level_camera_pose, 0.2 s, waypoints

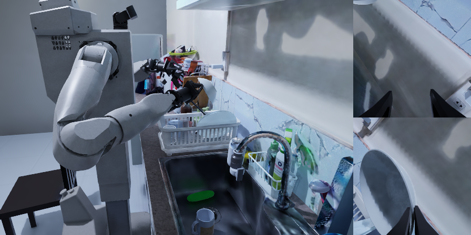R 111 237 1064, 73 -19 65, 36 -71 -61, 6. L 26 211 1403, 90 5 -42, 31 61 73, 44. Camera 826, 0 34 94, 100 0 0
R528559516573481565536429439006 L507553601590505458531561573044

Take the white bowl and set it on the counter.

R532554520573483566546440434000 L510550597590504457535550579044
